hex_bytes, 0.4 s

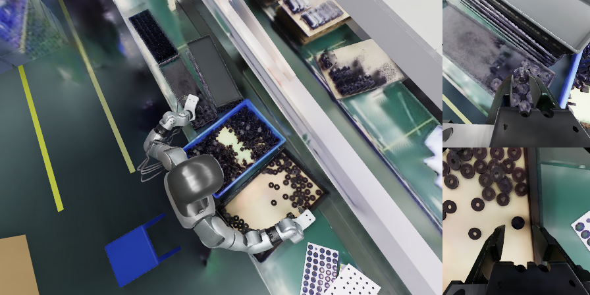R 330 937 -83, 33 91 23, 57 0 -82, 45. L -124 899 454, 32 70 64, 91 -3 -42, 27. Camera 984, 0 96 27, 100 0 0

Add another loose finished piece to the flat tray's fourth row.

8008008008008008006FD74A7459738B968A733DB9
